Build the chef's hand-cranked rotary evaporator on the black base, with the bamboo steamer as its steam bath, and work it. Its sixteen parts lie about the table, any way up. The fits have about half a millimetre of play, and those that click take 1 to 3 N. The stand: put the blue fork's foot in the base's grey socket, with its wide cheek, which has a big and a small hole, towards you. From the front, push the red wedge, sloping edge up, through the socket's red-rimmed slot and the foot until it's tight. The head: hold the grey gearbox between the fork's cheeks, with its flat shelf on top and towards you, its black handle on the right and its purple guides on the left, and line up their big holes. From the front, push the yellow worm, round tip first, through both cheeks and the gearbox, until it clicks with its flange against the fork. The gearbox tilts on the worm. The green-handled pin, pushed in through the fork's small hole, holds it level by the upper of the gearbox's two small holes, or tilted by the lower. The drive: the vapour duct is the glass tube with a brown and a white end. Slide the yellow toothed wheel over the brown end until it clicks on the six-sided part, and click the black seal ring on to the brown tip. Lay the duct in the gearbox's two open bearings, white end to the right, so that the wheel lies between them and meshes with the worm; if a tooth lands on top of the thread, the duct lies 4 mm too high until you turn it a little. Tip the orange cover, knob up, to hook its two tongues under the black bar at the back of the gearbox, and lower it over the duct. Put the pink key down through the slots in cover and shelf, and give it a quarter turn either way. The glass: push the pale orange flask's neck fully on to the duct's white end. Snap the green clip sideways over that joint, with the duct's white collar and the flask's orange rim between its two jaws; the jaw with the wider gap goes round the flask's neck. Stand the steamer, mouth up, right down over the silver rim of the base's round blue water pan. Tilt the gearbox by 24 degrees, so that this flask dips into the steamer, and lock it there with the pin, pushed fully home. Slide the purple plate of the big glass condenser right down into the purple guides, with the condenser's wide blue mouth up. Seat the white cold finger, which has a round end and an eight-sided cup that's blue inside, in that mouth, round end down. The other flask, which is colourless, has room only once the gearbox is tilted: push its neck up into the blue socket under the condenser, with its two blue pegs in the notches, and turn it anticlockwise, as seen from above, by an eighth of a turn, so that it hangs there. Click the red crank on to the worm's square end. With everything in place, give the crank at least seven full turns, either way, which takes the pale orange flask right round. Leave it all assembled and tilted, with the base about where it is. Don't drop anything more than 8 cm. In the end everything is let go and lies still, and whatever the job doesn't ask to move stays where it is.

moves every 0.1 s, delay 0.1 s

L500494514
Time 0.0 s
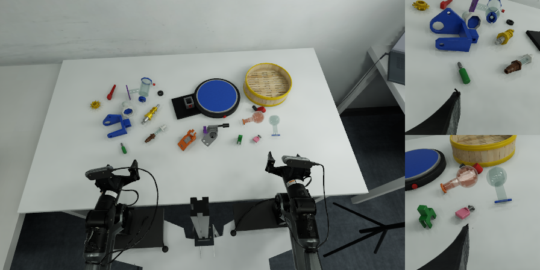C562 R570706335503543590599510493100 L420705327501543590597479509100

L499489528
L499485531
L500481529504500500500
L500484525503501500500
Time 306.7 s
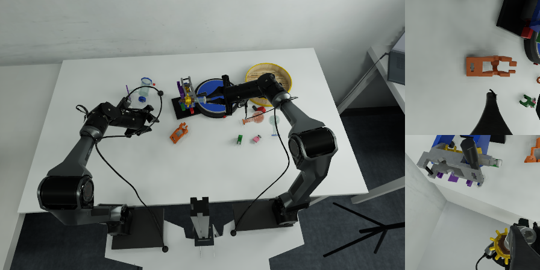C562 R500680380417553516507538408014 L447695366544584532570445546040

L493512545506506515500
L494513546506506515500
L495513546507506514500
L496513547507506514500
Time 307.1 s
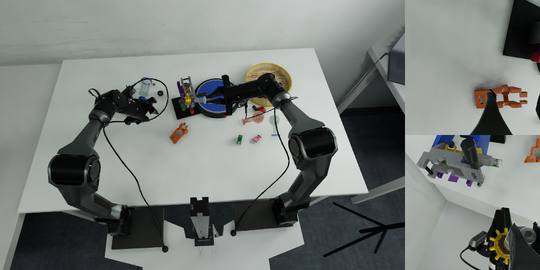C562 R500680380417553516507538408014 L444700379533589532581456538040

L497514547508506514500
L498513546508506514500
L499514547508506514500
L501515548509507514500
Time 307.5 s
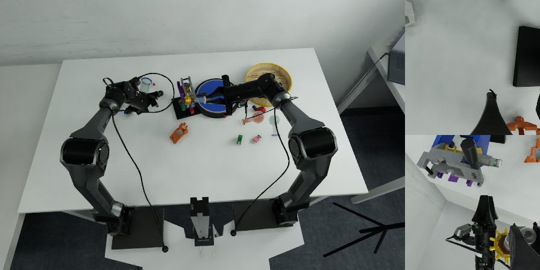C562 R500680380417553516507538408014 L442704390522591534589467531040

L502514545509507513500
L503515545509507513500
L504516546509507513500
L505513541509506511500
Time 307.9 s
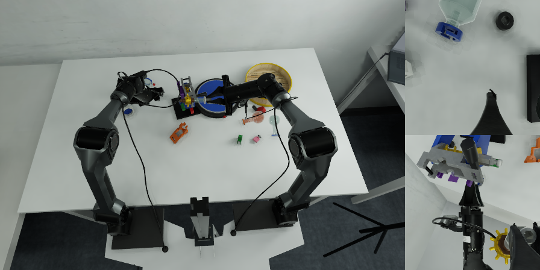C562 R500680380417553516507538408014 L440710403511592538595479523040

L506512537508506510500
L507510533508506509500
L508509530508505508500
L508507526507505507500
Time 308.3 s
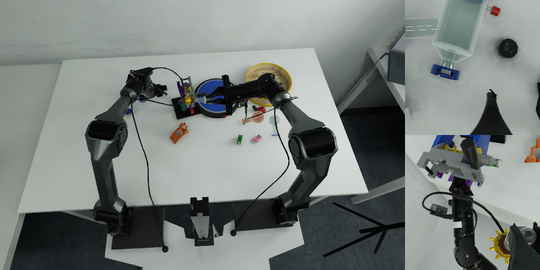C562 R500680380417553516507538408014 L440716414502591542598491515040

L508505522507504505500
L508503519506504504500
L509502517506503503500
L509501514505503502500
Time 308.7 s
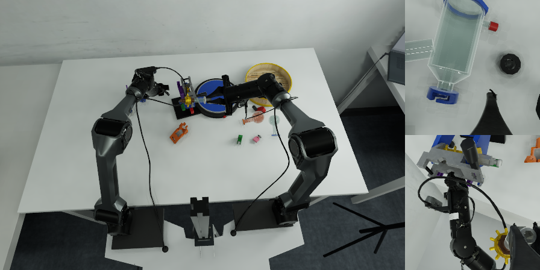C562 R500680380417553516507538408014 L440719418498589545599496512040

L509501513505503501500
L509501513505503501500
L509501514505503502500
L509501514505503502500
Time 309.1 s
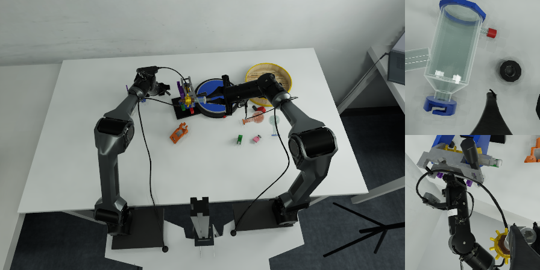C562 R500680380417553516507538408014 L441720421496589546599499510040

L508500511504502501500
L508499509504502500500
L508498507503502500500
L508497507503502500500
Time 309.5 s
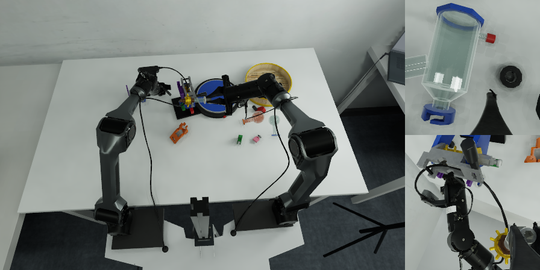C562 R500680380417553516507538408014 L441721422496588547600500510040

L508497506503502500500
L507498505503502500500
L506498504
L504499504
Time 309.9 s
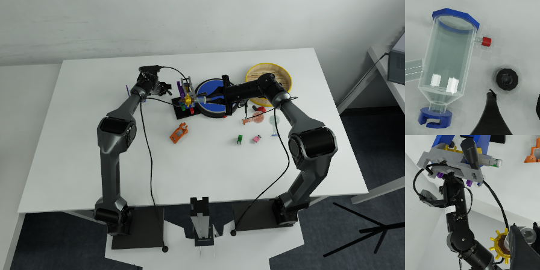C562 R500680380417553516507538408014 L442720423496587548600500508040

L502499502
hold
hold
hold
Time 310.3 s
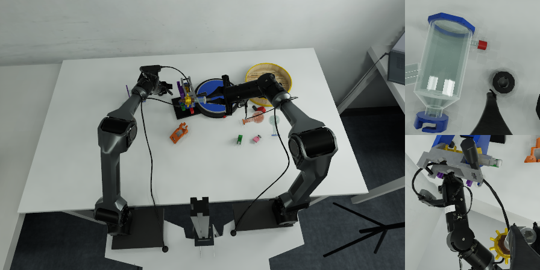C562 R500680380417553516507538408014 L443720424496587549600500508040

hold
L498508505
L497515510500501499500
L497519512
L496514508
L496511507
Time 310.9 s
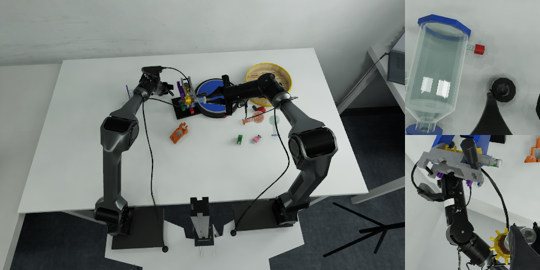C562 R500680380417553516507538408014 L443724426497587550600500506040

L495509507
L496509507
L496509506
L496509506
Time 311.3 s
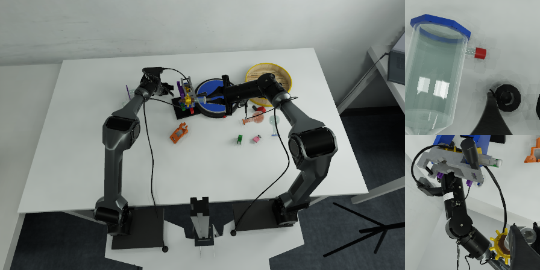C562 R500680380417553516507538408014 L443728428497587550600500506040

L496506504
L496506504
L495506504
L495505504
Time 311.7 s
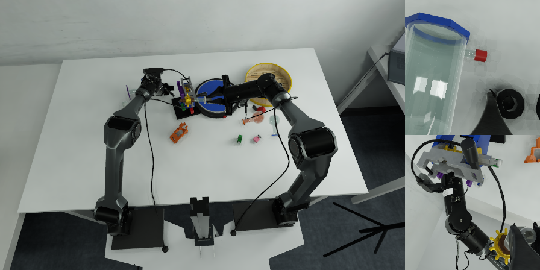C562 R500680380417553516507538408014 L443730430497587550600500506040

L495504503
L496502502
L496501501
L496500501
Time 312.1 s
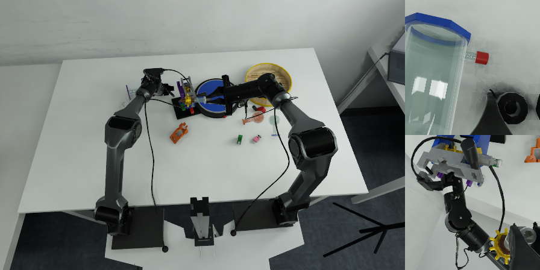C562 R500680380417553516507538408014 L443731430497587550600500506040

L496500501
L497500501
L498501500
hold
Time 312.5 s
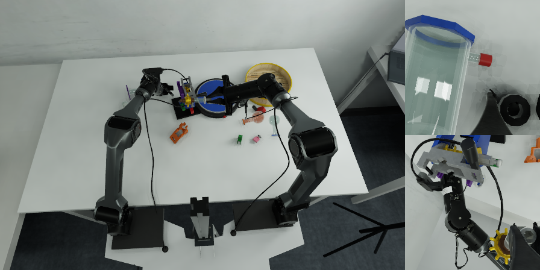C562 R500680380417553516507538408014 L442731430497587550600499506040

hold
hold
L500501499500500500474
L500501499500500500474
L500501499500500500485
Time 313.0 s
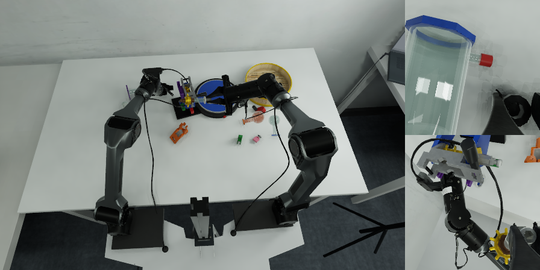C562 R500680380417553516507538408014 L442731431498587550600499506028

L499501499500500500488
L499501499500500500488
L499501499499500500488
L500497499
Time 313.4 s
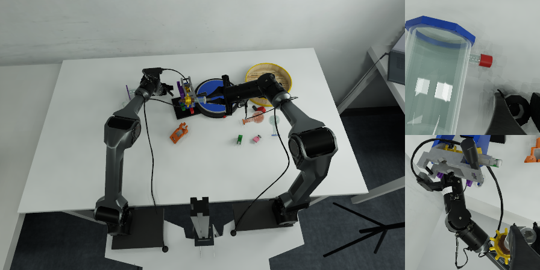C562 R500680380417553516507538408014 L442731431498586550600499506026

L500492499
L500483499
L500473500
L500475501
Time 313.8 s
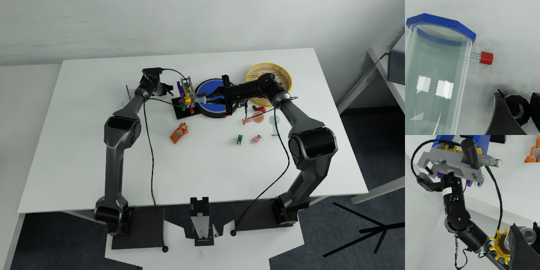C562 R500680380417553516507538408014 L442729430497588548600499506026

L500480502
L500488501
L500492501
L500492501
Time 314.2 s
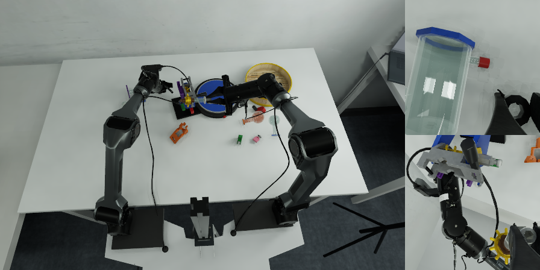C562 R500680380417553516507538408014 L442726430498587549600499506026

L500492501
L500493501
L500494501
L501497501
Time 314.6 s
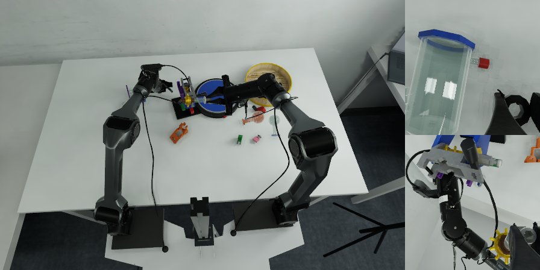C562 R500680380417553516507538408014 L442724430498587549600499506026

hold
hold
hold
hold
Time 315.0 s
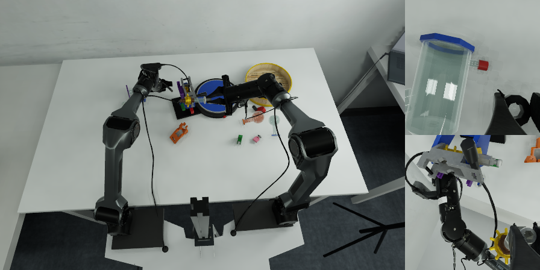C562 R500680380417553516507538408014 L442724430498587549600499506026

L498495495499497497490
L497489490498494494490
L494480480497490489490
L493475473495487486490
L493473468494485483490
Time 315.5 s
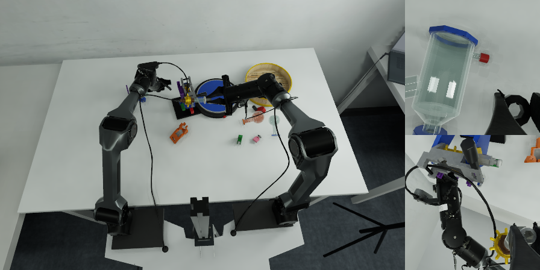C562 R500680380417553516507538408014 L441718426502588548598490514026

L494472466493484482490
L495474464493484482490
L496475463493484483490
L497476461493484483490
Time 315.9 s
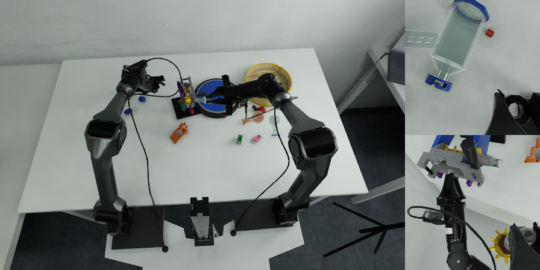C562 R500680380417553516507538408014 L440707415511589544591473532026

L498477460492484482490
L499478459492484482490
L500479458492484482490
L501480458492485482490
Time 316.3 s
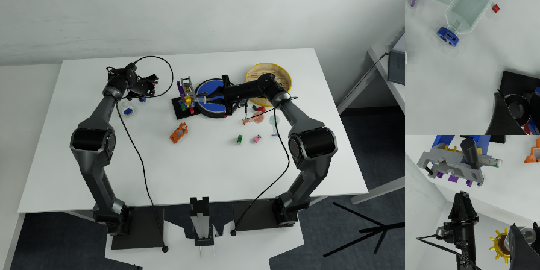C562 R500680380417553516507538408014 L439697402521588542577459549026

L502481458492486482490
L502489470494490487490
L504490470494490487490
L504489467493489486490
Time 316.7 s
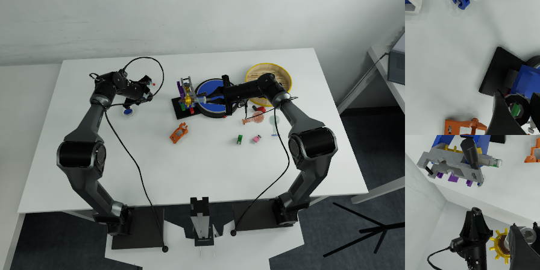C562 R500680380417553516507538408014 L440690392530586541562450560026

L503493473494491489490
L509494478493491487490
L514495480492490485490
L522496482490490482490
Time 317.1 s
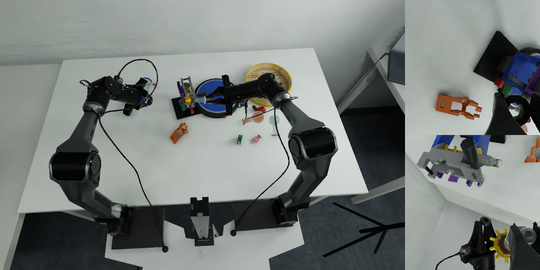C562 R500680380417553516507538408014 L443686384538583540548445569026

L527496484488490481490
L529496487488491480490
L529496488487491481490
L529495488487492481490
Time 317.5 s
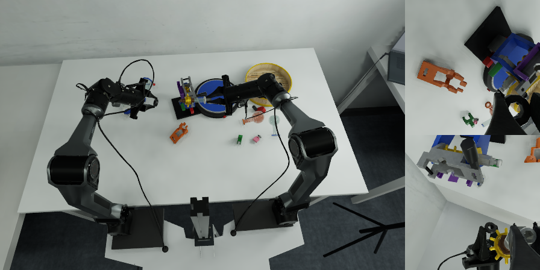C562 R500680380417553516507538408014 L450684381550578538527444579026

L529494488487492482490
L527494489487493482490
L527494489487493483490
L525493489487494484490
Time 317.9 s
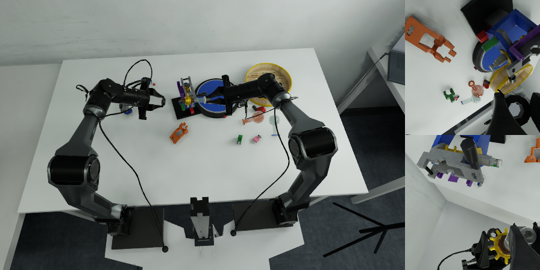C562 R500680380417553516507538408014 L457681379560571536510449585026

L523494490488495486490
L517497491491497490490
L515499492493498492490
L514501493493498493490
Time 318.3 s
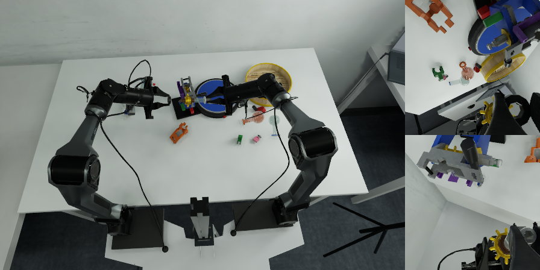C562 R500680380417553516507538408014 L463677378568565534497456590026

L514500494494499494490
L512501495494499495490
L511503496495499497490
L512504497496500497490
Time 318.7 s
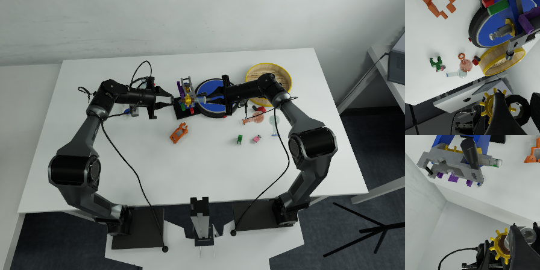C562 R500680380417553516507538408014 L466676377571563533494459591026

L513504497497500498490
L512504498497500498490
L508505499497499499490
L505506500
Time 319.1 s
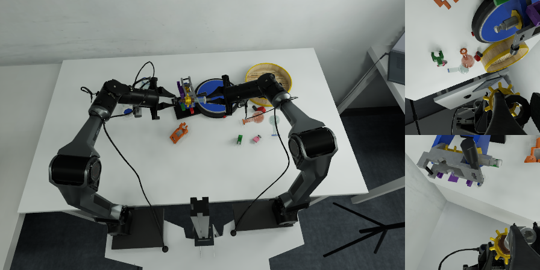C562 R500680380417553516507538408014 L469676376572562531494461592026

L503506501
L503506501
L503506500
L502505500
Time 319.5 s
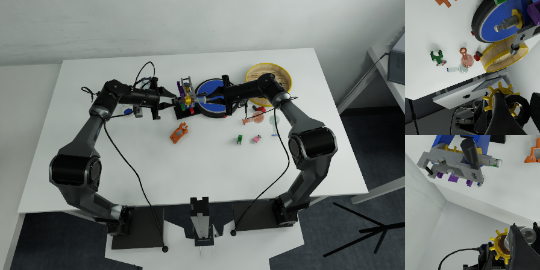C562 R500680380417553516507538408014 L469676377572562532493461592026

L502504500
L501503500
L500502500
hold
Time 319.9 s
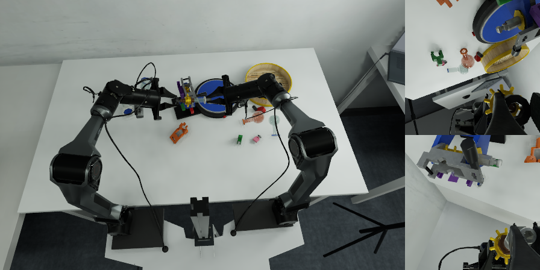C562 R500680380417553516507538408014 L470677377572562531493462592026

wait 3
L501500500
L503500500
L505501500
L506501500
L506501501
L506501501
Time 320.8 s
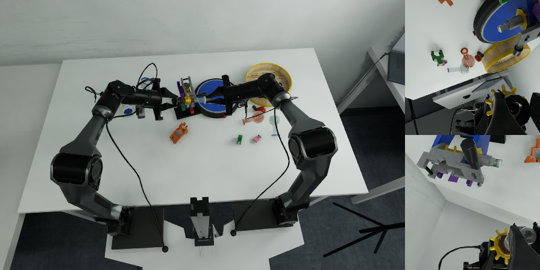C562 R500680380417553516507538408014 L472678377572562531493463592026

L504500501
L503499500
L502499499
L502499499
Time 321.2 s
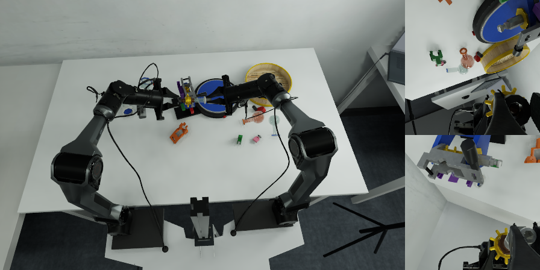C562 R500680380417553516507538408014 L472678377572562531492463592026

L502499499
L502499499
L502499499
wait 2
L502500500
L502500500
L503500501
L504500500
L507500498500501500490
